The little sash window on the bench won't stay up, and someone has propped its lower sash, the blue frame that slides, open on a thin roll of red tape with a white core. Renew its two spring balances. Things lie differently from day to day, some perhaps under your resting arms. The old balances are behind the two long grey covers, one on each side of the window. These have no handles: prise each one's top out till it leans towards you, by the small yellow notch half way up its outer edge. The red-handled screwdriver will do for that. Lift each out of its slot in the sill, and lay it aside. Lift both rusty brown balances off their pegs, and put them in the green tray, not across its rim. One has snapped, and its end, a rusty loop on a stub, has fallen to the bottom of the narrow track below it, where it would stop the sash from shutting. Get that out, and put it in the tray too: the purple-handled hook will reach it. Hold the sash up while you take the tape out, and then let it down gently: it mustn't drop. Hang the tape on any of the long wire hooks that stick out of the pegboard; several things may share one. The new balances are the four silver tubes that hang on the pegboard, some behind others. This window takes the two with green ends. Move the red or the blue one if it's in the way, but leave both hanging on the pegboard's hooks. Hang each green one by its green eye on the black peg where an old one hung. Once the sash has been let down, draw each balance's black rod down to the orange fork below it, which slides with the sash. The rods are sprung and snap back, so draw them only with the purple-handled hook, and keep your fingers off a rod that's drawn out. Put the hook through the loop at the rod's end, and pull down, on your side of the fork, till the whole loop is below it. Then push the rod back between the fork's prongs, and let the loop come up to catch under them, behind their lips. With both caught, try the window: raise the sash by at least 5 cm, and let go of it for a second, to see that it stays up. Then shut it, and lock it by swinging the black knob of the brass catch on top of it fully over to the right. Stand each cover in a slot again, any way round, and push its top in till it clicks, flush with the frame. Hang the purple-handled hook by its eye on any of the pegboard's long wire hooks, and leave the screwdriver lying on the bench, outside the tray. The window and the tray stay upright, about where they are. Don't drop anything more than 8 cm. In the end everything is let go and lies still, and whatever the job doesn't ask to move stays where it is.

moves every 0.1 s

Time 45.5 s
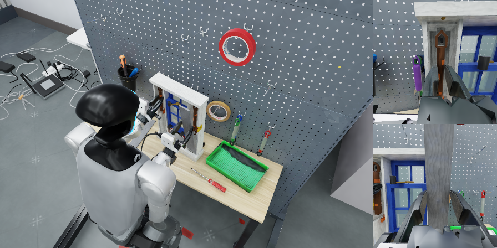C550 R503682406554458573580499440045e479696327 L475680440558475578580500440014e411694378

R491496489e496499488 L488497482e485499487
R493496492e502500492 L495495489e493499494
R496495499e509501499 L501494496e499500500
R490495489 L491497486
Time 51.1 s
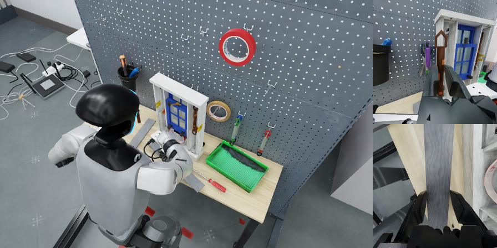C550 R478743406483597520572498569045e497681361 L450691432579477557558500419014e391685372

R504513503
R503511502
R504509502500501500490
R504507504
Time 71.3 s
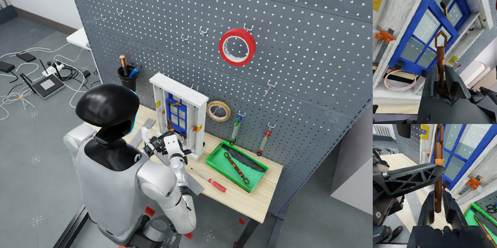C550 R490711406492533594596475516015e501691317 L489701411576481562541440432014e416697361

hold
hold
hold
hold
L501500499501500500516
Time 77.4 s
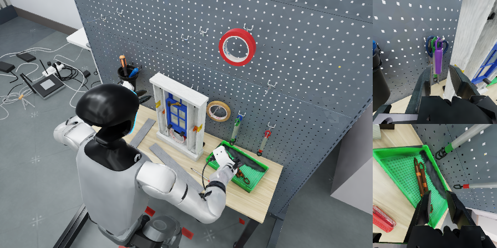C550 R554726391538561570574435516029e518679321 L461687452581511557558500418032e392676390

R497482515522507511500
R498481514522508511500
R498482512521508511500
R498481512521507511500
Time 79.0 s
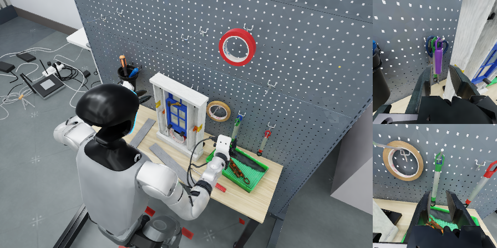C550 R549706407546509588588489455029e505691328 L461687452581511557558500418032e392676390

R499489506509502505500
R498490506510502505500
R498490506510502505500
R498492504507502504500
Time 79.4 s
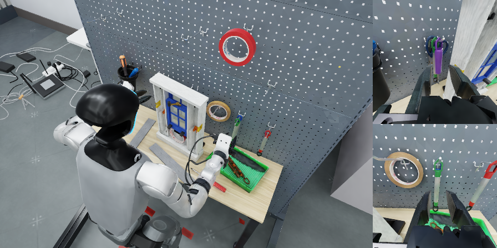C550 R549703409548503587587497452029e504691329 L461687452581511557558500418032e392676390

R498494503504501502500
R498496502503500501500
R497497502
R497497502
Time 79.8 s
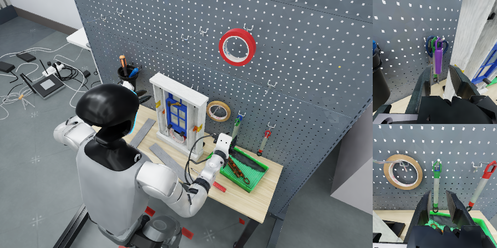C550 R549703409549502587587498451029e503692330 L461687452581511557558500418032e392676390

R497497502
R498497502
R499498501
hold
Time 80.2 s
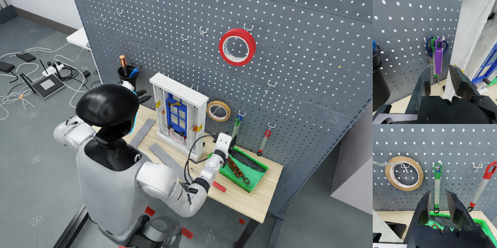C550 R549702409549501587587499451029e503692330 L461687452581511557558500418032e392677390

hold
hold
hold
R504500508 L507500506
R509500515 L514501511
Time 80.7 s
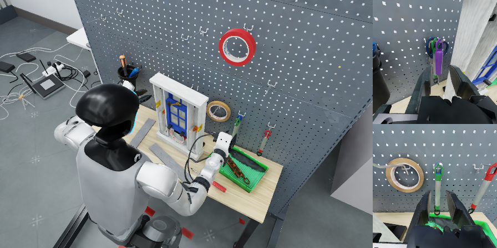C550 R549701411549500587587500451029e504691332 L462686453581509558558500418032e394677391

R513502519499501501495 L520503514
R514505518498501501495 L520508513
R513506518 L520508514
R513506519 L520508514
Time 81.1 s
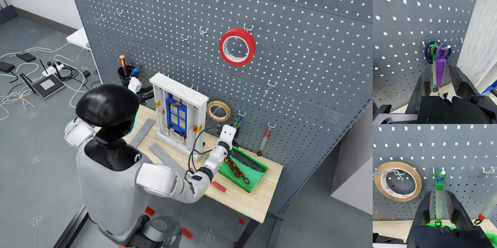C550 R554700419549500587587502451025e506688341 L469687458581509558558499419032e401679396

R508506511 L513507509
R504506504 L506506503
R500505499498500499475 L502503499500500502467
R499502500499500499475 L503501498501501501467
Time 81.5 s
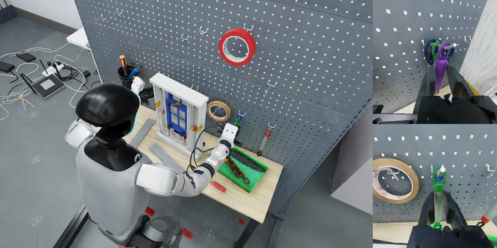C550 R555702420550501587587502450014e507686345 L471688460581510558558499419021e403679397

R499500501500499499487 L503500498501501501479
R499500501500499499487 L503500499501501501479
R499500501499499499487 L503500499500501500479
R499496501 L502497499
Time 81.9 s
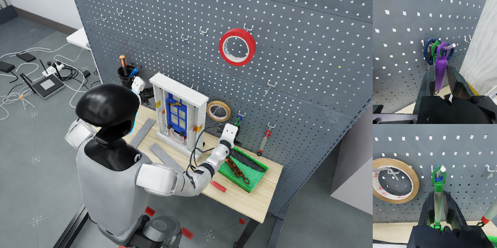C550 R555702420549501587587501450014e507686345 L471688460581511558558500419021e403679398

R499492501 L502493499
R496492493 L500492495
R493493486 L498491491
R491492483 L496491490
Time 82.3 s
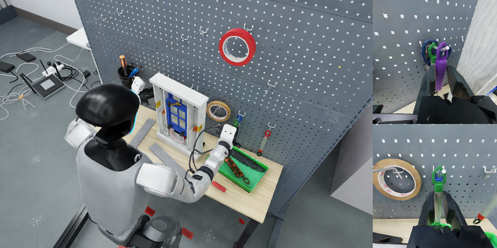C550 R553701417549503587587499451014e506688340 L471687458581512557558501418021e402678397

R490490484 L495492491
R493491487 L495493492
R495492490 L495493492
R496494491 L493494489
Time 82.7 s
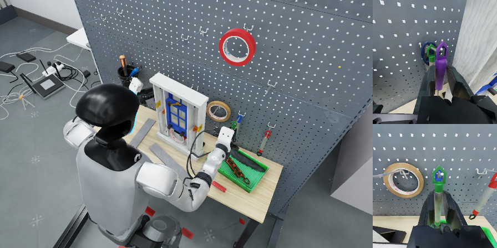C550 R550699413549502587587499451014e505691333 L469686455581511557558501418021e398677395

R496496490 L490494486
R491495482 L481494480
R485493475 L474490477
R475487482500503501490 L475490474
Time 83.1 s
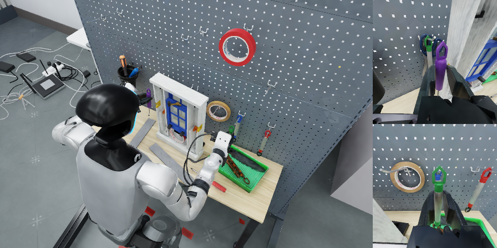C550 R546698407550503587587499450014e503692326 L462687447581515557557500418021e391675389

R467480495500505501490 L480487474503500496490
R473484501499504501490 L487488481502500497490
R472487498498503501490 L489489482503499497490
R470487494497504501490 L490493479e489497480
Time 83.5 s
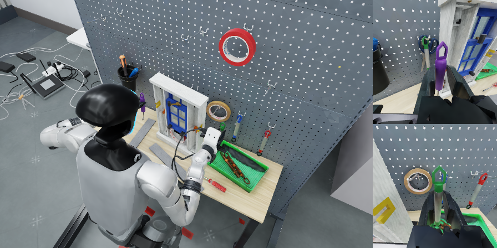C550 R536692406554504584584501446014e499693323 L456686439581513557557499418021e384672383

R467486494497504502490 L490496478
R466485491497503501490 L495494487
R466486487497503501490 L498493496
R466487486498502501490 L499496500
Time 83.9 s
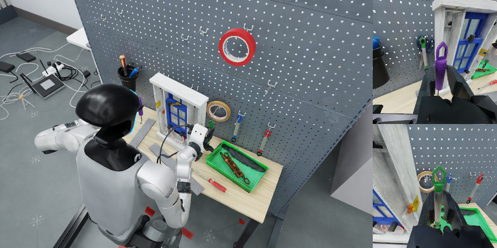C550 R525686403557507582582500443014e494694323 L455685434581511557557500418021e382672378

R465486491499502502490 L498498500
R463486496498502502490 L498499500
R466487499498501502490 L498499500
R470489507
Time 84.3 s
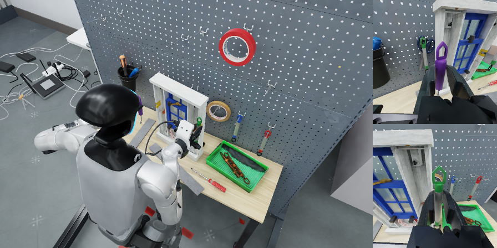C550 R514681402558508581581501442014e490696325 L455685434581511557558500418021e382672378

R476492512498501500490
R479494515
R483498513496501500490
R487500510496500501490
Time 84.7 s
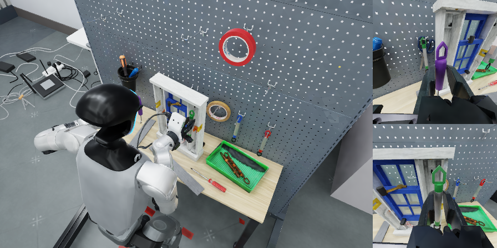C550 R507676407559508580580501440014e486696335 L455685434581510558558500418021e382672378

R491502506497500501490
R497504506
R500504507
R502503508
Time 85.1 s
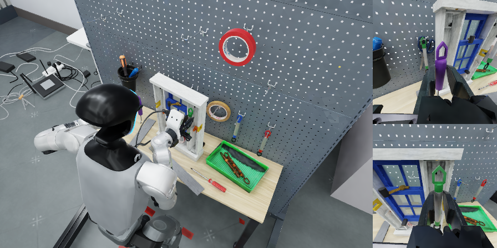C550 R506676409560509580580500440014e485695338 L454685434581510558558500418021e382672378

R503503507
R502503508
R502503508
R500503507
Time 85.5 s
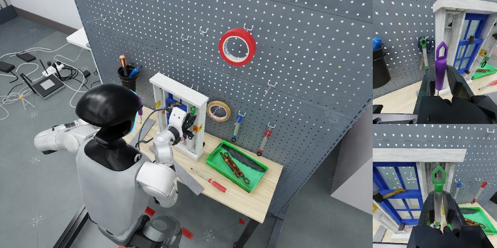C550 R509676411561509579579499439014e486695340 L454685434581510558558500418021e382672378

R498504504
R497503502
R496503502
R496503502
R496503502
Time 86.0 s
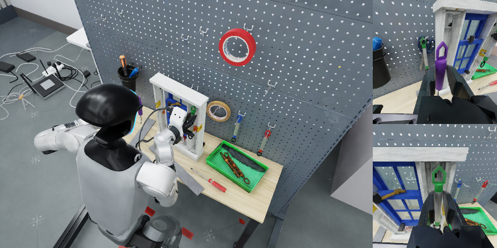C550 R509676412560509579579500439014e486695340 L454685434581510558558500418021e382672378

R497502501
R498502500
hold
hold
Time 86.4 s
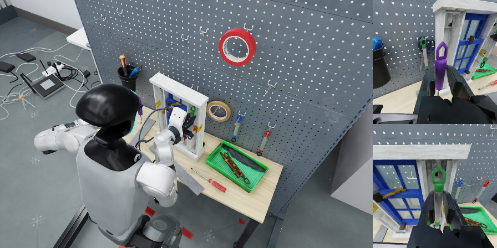C550 R508676412560510579580500440014e486695340 L454685434581510558558500418021e382672378

hold
hold
R500501502
R500502503
R501502505
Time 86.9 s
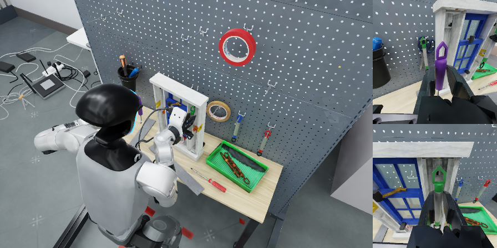C550 R508677412560510580580500440014e486695340 L454685434581510558558500418021e382672378

R503500505
R504499506
R506498506
R506498506
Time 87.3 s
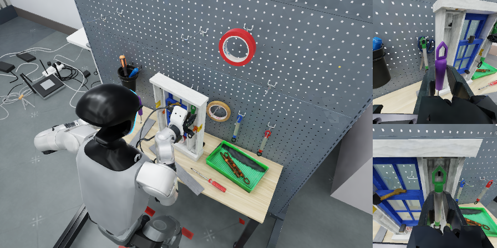C550 R509677414559510580580500440014e486694341 L454685434581510558558500418021e382672378

R506499506
R505499506
R505499506
R504501504
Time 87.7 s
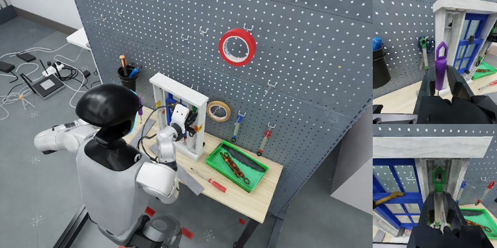C550 R510678416559511580580500440014e487694342 L454685434581510558558500418021e382672378

R502504502
R501506501
R501508500
R501504500
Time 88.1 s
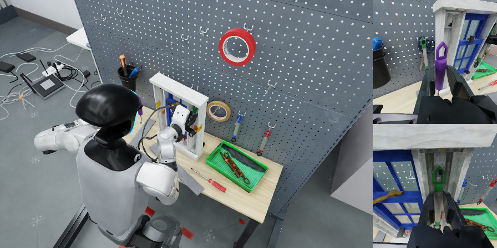C550 R511679417559510580580502440014e487694341 L454685434581510558558500418021e382672378

R501503500
R501503500
R501502500
R501502500
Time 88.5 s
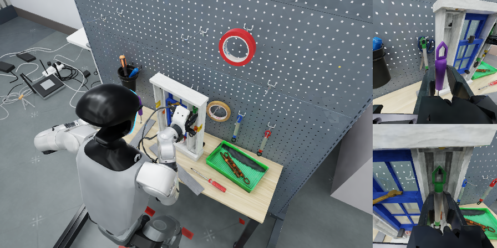C550 R511679417560510580580502440014e487694341 L454685434581510558558500418021e382672378

R501502500
R500502500
R500502500
hold
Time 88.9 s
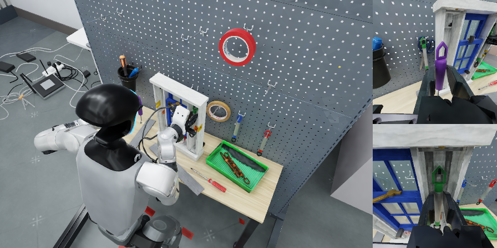C550 R511679417560510580580501440014e487694341 L454685434581510558558500418021e382672378

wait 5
R500502500499499500514 L503511497506500504490
R500501500499499500506 L507521494513500508490
L509531490518500511490
R500496500 L510534487520501512490
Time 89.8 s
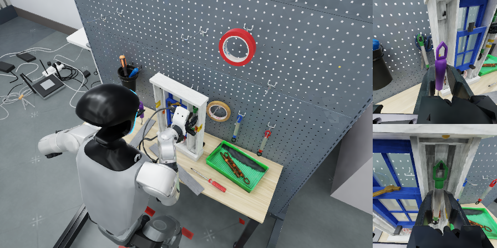C550 R511681417559512580581498441020e487695340 L456691433580508560558516420021e385677376

R494494492503500500500 L509534485521501512490
R488493484503501500500 L509534484521502512490
R483499475501499502500 L509535484521502511490
R482503470499498504500 L509536483520503511490
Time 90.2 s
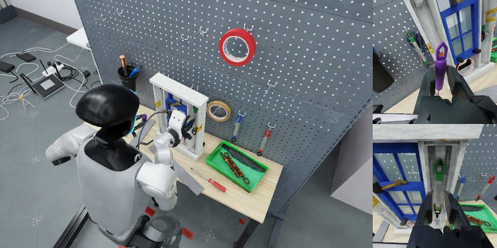C550 R506682411557513581581501442020e486695336 L459702429578503562555543428021e390684373

R488514476496493508506 L508537482520504511490
R494523485495490512506 L508537481520504511490
R498531491493488515508 L507537480520505510490
R500533491493489516505 L506537477520505510490
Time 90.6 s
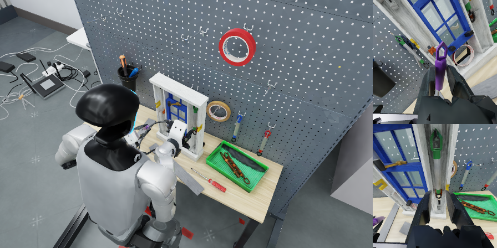C550 R504691405545527585587509451028e485696327 L460713425580496560548565441021e396689373

R500531492493489515508 L506533472520506508490
R499530492493489515506 L506528468520507507490
R496528493492489515508 L508519462519509505490
R493527493491489515505 L509512459519510503490
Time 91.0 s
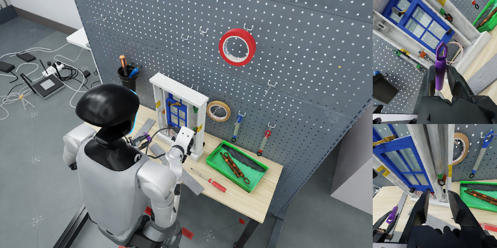C550 R502700403527541587590521462037e486696323 L462720415584487553540581457021e401692373

R489524495491489515500 L511500458520510500490
R485521496491489516500 L512493458521510498490
R481517497491488516500 L513483459521510496490
R478515498491487517500 L514478459521510495490
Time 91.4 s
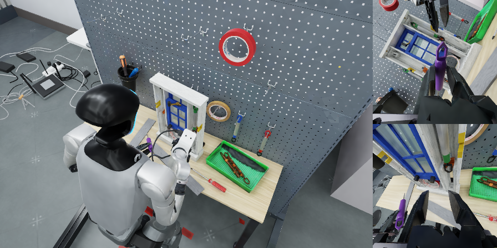C550 R497707402507553584590534471038e487696325 L466717403588473540538589475021e402693372

R472511499491487517500 L510484472513507496490
R470509500490487518500 L506492484506504498490
R468507500490487517500e504499518 L503499492
R469507499490487516500e507498515 L502501494
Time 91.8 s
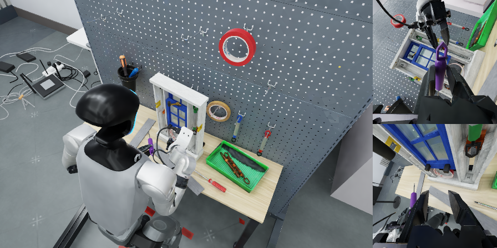C550 R488710403484561578585548480038e486696333 L467713399588468534540590482021e401693370

R466506499491486517500 L502502494
R467505500491487517500 L502502494
R478503500495491512500 L501501496
R481502500495492511500e509498504 L501501498
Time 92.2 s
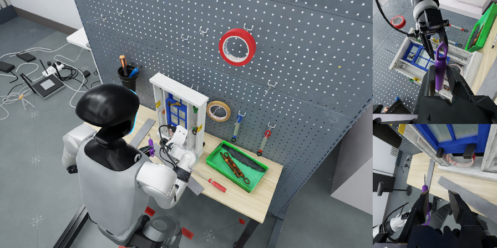C550 R478712403464563569578560485038e488695338 L467714398589468533539590481021e401693370

R482501500495493510500e514498502
R479500501495492511500
R485499501497495508500
R489499501498496506500
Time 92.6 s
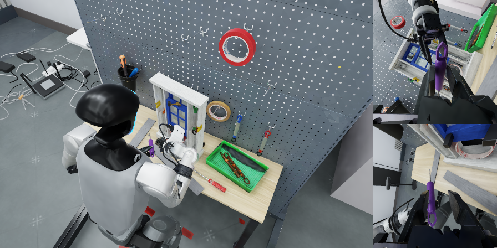C550 R473713403454563562574566487038e491694339 L468714397589468533539590481021e401693370

R490499501498497506500e512497500
R490499501498496506500e514497500
R487498501498495507500
R488498502498496507500
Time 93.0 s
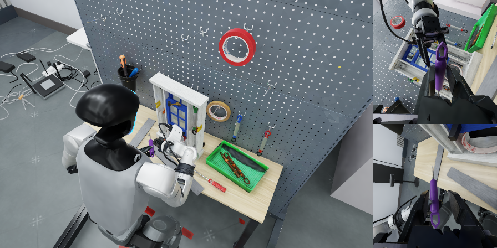C550 R470713403448563558571569488038e494694339 L468714397589468533539590480021e401693370

R490498502498496506500
R493498502499498505500
R495497501500499504500e507498500
R497497501e506498499
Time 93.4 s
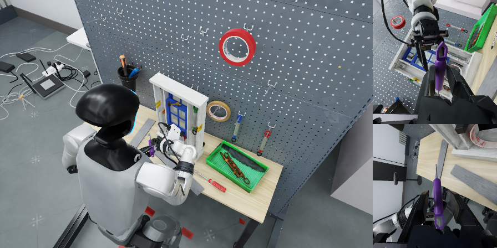C550 R468714403443561555568573489038e495693340 L468714398589468533539590481021e401693370

R498497501
R500496502
R500497501
R501497501
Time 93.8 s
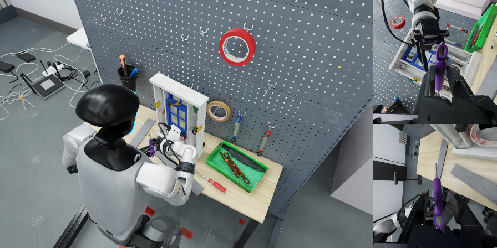C550 R468713403443561555567573489038e496693340 L468714398589468533539590481021e401693370

R501497501
R501498501
R501498501
hold
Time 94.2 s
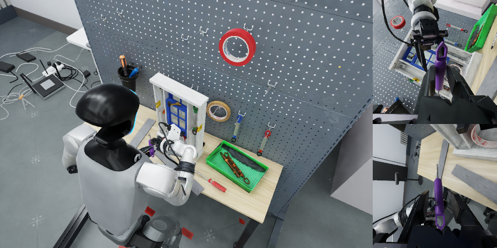C550 R467713403442560556567574489038e496693340 L468714398589468533539590481021e401693370

hold
hold
hold
R495505505500498497495
R492509508500496495495
